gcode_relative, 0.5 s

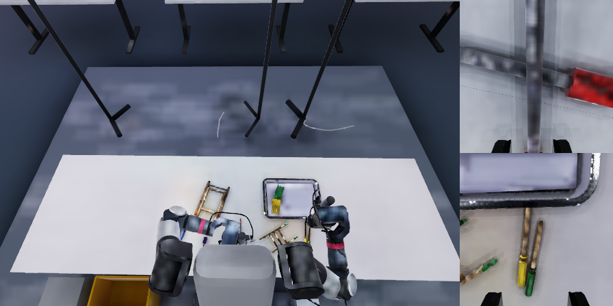R 238 -416 164, 10 -4 -99, -3 -100 4, 45. L 151 19 31, 0 0 -100, -97 -23 0, 26. Camera -103 4 1400, 53 2 -85, 2 -100 -1

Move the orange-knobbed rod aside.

T2 G91 G1 X-0.3 Y-0.1 Z-4.8 A0.0 B0.0 C0.0 S26.7
